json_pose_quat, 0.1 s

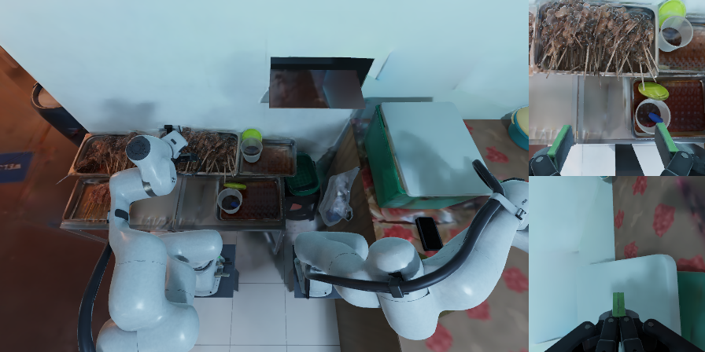R 205 -867 344, 79 -39 -48, -52 0 -85, 1. L 344 315 272, 44 -1 -90, 2 -100 2, 91. Camera -172 -19 1125, 46 0 -89, 0 -100 0
{"right": {"position": [0.205, -0.867, 0.344], "rotation": [0.217, -0.536, 0.673, -0.461], "gripper": 0.001}, "left": {"position": [0.344, 0.315, 0.272], "rotation": [0.010, 0.974, 0.013, 0.226], "gripper": 0.091}}

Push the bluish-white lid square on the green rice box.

{"right": {"position": [0.234, -0.900, 0.340], "rotation": [0.129, -0.592, 0.705, -0.368], "gripper": 0.000}}
